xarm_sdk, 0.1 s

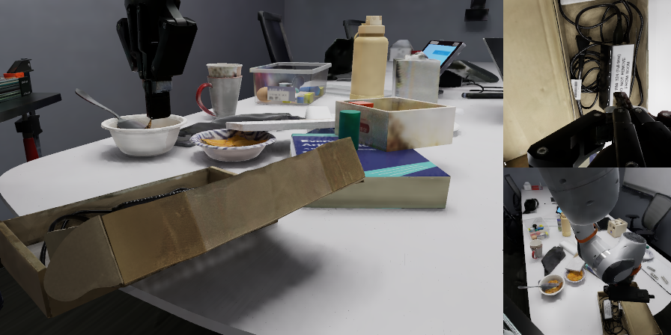R 430 -235 142, 0 0 -100, -55 83 0, 0. Camera 505 -665 210, 4 95 -30, 100 -4 0
arm.set_servo_cartesian([430.2, -235.4, 142.4, -180.0, 0.2, -146.6])
arm.set_gripper_position(5)

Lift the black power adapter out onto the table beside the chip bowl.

arm.set_servo_cartesian([429.7, -233.9, 135.7, -178.2, 0.3, -146.5])
arm.set_gripper_position(392)
